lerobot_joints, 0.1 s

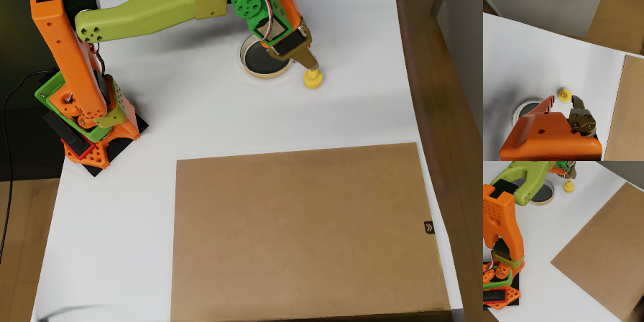R joints -61 11 2 50 -88, 242 -144 61, 39 -22 -89, -49 -87 0, 25. Camera 5 -337 476, 18 35 -92, 69 -71 -14
{"j1.pos": -60.7, "j2.pos": 11.1, "j3.pos": 2.2, "j4.pos": 49.9, "j5.pos": -88.3, "grip.pos": 21}

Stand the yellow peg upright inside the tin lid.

{"j1.pos": -59.6, "j2.pos": 13.3, "j3.pos": 0.1, "j4.pos": 49.5, "j5.pos": -88.1, "grip.pos": 22}
